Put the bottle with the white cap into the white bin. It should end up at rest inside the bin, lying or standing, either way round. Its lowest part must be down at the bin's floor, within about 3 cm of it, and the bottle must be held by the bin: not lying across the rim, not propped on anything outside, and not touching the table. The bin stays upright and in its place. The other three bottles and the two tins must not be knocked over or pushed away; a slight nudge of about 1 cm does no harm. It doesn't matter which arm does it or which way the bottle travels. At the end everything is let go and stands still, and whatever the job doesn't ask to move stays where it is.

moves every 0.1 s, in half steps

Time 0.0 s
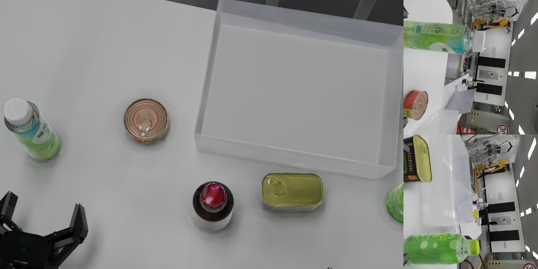C571 R561739282505512599599510494106e542696152 L440739311520502598597488480107e429699183

L494498508490496502500
L490496517483494504500
L487486522479492507500e453492491
L483488525475490508500e438490498
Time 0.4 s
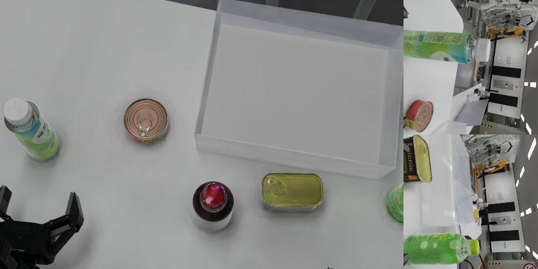C571 R561739282505512599599510494106e542696152 L436739315513517598599489489107e425699182

L488486528472494511500
L485486532467492510500
L481480533471490509500e454498538
L483476533477492508500e448498548
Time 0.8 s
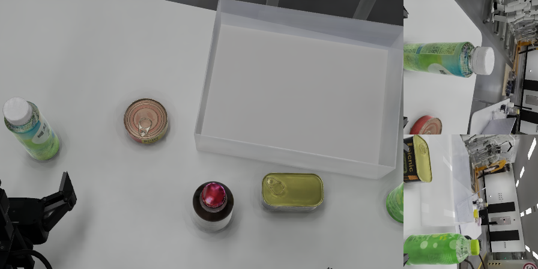C571 R561739282505512599599510494106e542696152 L432738320504541591600493498107e416698186

L492482527481496509500
L498484517493498504500
L497486515494498501500e474496527
L493494512488496503500e469494534
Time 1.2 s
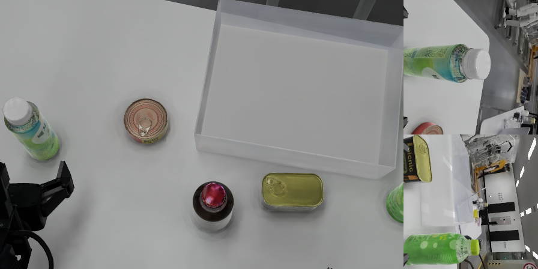C571 R561739282505512599599510494106e542696152 L431737323500549587600496502107e411698192

L492488518489498507500
L496490517491496504500
L494490516490496502500
L495490514490496502500e487498532
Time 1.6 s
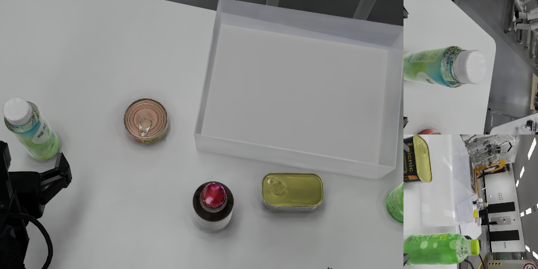C571 R561739282505512599599510494106e542696152 L430737325497556583600499504107e410698198

L497490511e484496520
L499492506
hold
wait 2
L500504525
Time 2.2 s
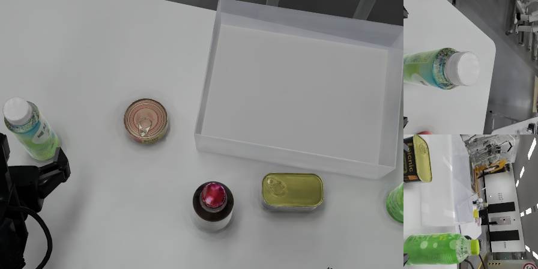C571 R561739282505512599599510494106e542696152 L429736327496558582600500505107e409698202

L500506549
L499504564502500500479
L497500566502500500479
L498498542502500500484
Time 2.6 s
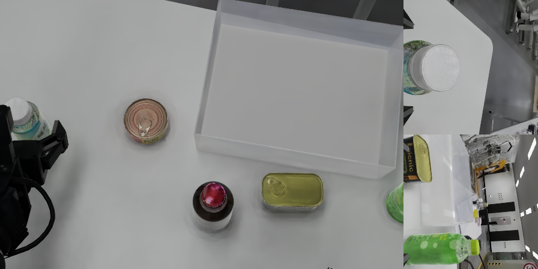C571 R561739282505512599599510494106e542696152 L429737337496557582600500505088e410698211

L498494519502500501460
L501500504500502500460e491496506
L500500500500500500460e491496504
L498500500500500502460
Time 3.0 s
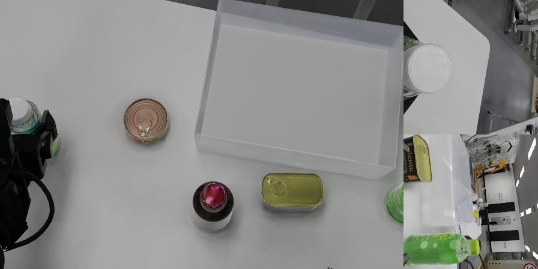C571 R561739282505512599599510494106e542696152 L429737339496557582600500505055e409697213

L502502500500500500460
L500500500500500500460
L498500500500500500460
L498478500
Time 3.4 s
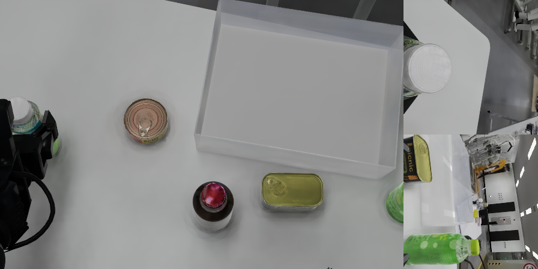C571 R561739282505512599599510494106e542696152 L429737338496557582600500505054e409697213

L498456500
L499434502
L499426504
L499450506
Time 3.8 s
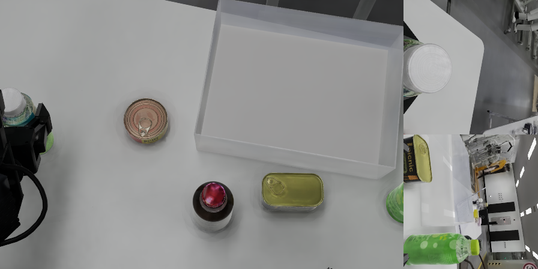C571 R561739282505512599599510494106e542696152 L429727338496558581600500505054e408697214

L499478506
hold
hold
L515488501500506500490
L526478504500512500490
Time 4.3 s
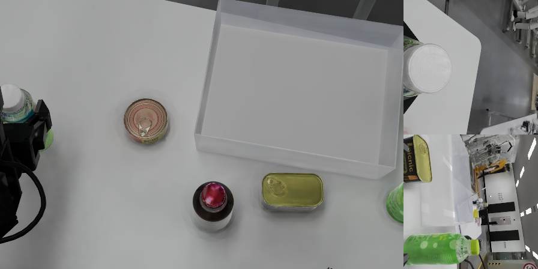C571 R561739282505512599599510494106e542696152 L430724339498558582600500502054e408696215

L539466509502516500490
L544464510502518500490
L556462511500520500490
L562460512500520502490
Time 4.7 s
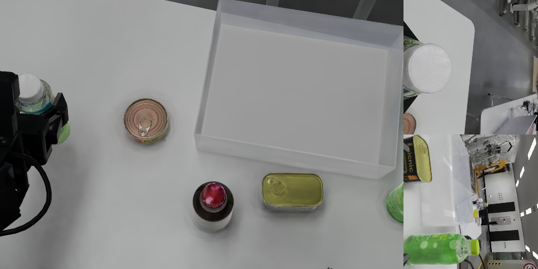C571 R561739282505512599599510494106e542696152 L440718340508558581599500490054e406695221

L569460514502520500490
L569462512502520500490
L569466512502518500490
L569468514502518500490
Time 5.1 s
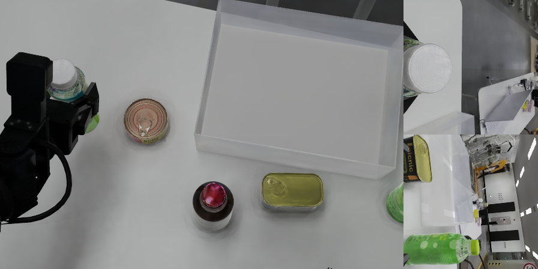C571 R561739282505512599599510494106e542696152 L454711342519558579597500476054e408693228

L571472514502518500490
L571472514502516500490
L571474512500516500490
L575476513500516500490
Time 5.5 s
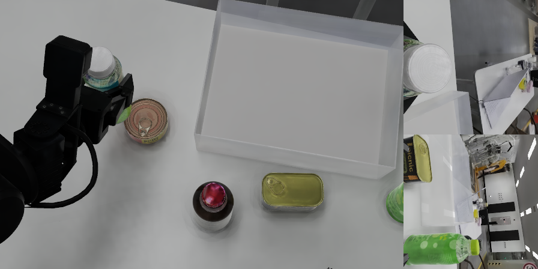C571 R561739282505512599599510494106e542696152 L468707344528558577594501465054e412691236

L575478513501516498490
L575480513501516498490
L573484513500516500490
L575484513500516500490
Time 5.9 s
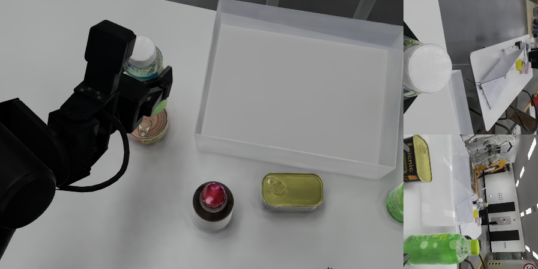C571 R561739282505512599599510494106e542696152 L481704346536558573590500456054e416689243

L575486513502516500490
L575490513502516500490
L575496513500516500490
L575498513500516500490
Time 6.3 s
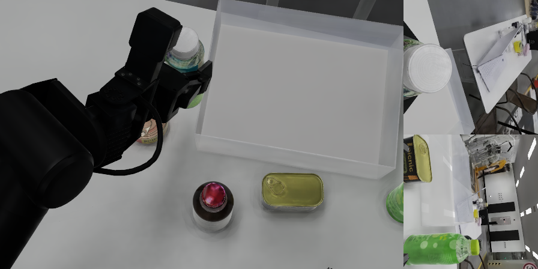C571 R561739282505512599599510494106e542696152 L497703349545558568583500445054e423685250

L575504511500516502490
L575510511502516501490
L570522510502516500490
L564532509500514500490
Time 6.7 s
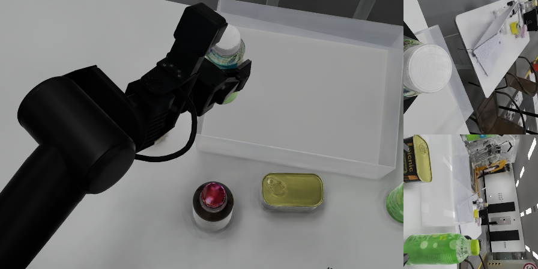C571 R561739282505512599599510494106e542696152 L511707351553557563577500436054e429681255

L555546507498512500490
L551552506500512500490
L536562504500510502490
L527568502499506502490e516494506
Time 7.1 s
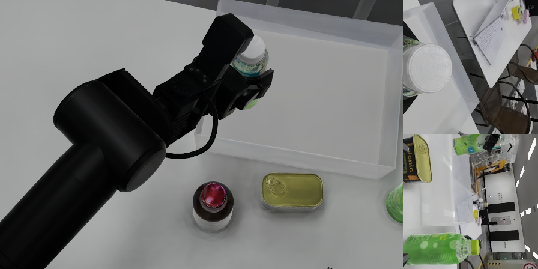C571 R561739282505512599599510494106e542696152 L520718353557557559572500430054e434680257

L518566500e513496503
L510556500
L508544500
L506526499
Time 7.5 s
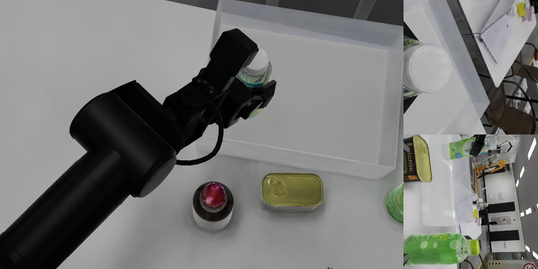C571 R561739282505512599599510494106e542696152 L522728353557558559572500430054e437680257

L503522497
L504522499
L503526497
L503522497e497494505
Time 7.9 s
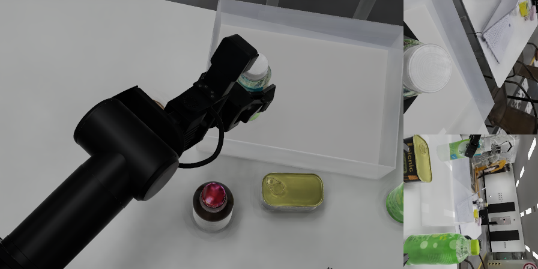C571 R561739282505512599599510494106e542696152 L523732353557558558571500430054e438680257

L503518497e496494507
L496514501
L499512502
L500514500
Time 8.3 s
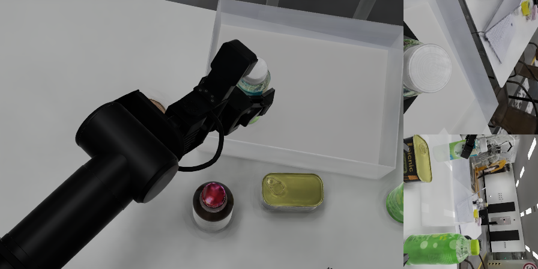C571 R561739282505512599599510494106e542696152 L522735353557558558572500430054e438679258

L502510500
L504504499
L501504498
L501504498
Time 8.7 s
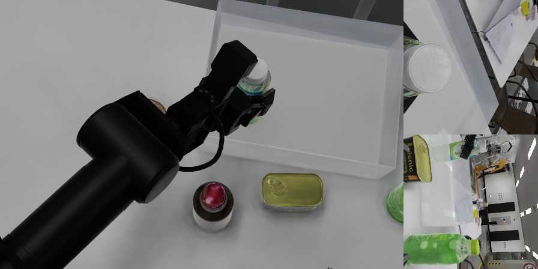C571 R561739282505512599599510494106e542696152 L523736353557557559571500430054e439679258

hold
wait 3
L500502498500502500527
L500502498500502500527
L498502500500500500523
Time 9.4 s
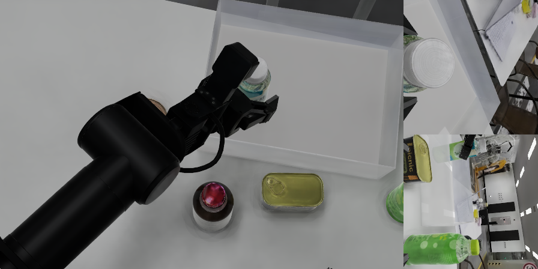C571 R561739282505512599599510494106e542696152 L523736353558558558571500429072e439679258

L499498502502500500508
L499496502
hold
hold
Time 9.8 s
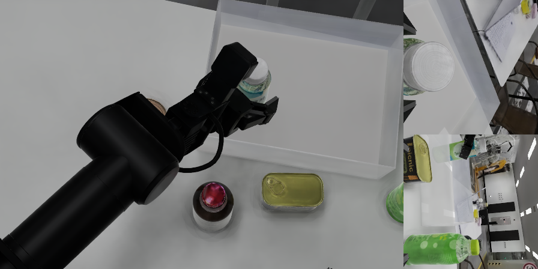C571 R561739282505512599599510494106e542696152 L523736353558557558571500429079e438680257

hold
L486468485500500500527
L470440470500500500527
L463420466501500498520
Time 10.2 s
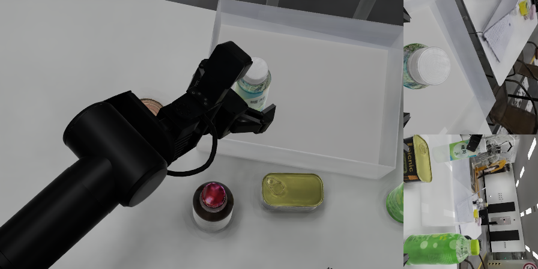C571 R561739282505512599599510494106e542696152 L519728349557558558571500430104e431680256

L460420462500500498506
L462412460
L460406462
L476442479
